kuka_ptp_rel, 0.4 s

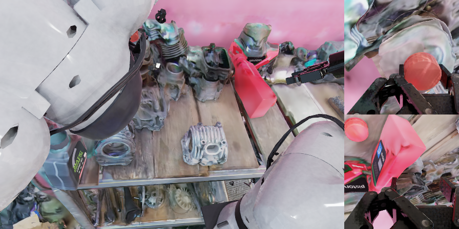R joints 36 -56 -88 -140 -16 125 -66, 366 -556 198, 40 57 -72, -56 77 30, 70. L joints 98 -50 -108 -85 -48 101 -72, 580 -61 235, 0 0 -100, -89 46 0, 56. Camera -107 -6 698, 59 -21 -78, -21 -97 10

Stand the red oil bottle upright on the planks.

R: PTP_REL {A1 14.33, A2 9.62, A3 -4.24, A4 14.59, A5 1.09, A6 -11.37, A7 9.61}
R: GRIP(87.8)
L: GRIP(15.8)
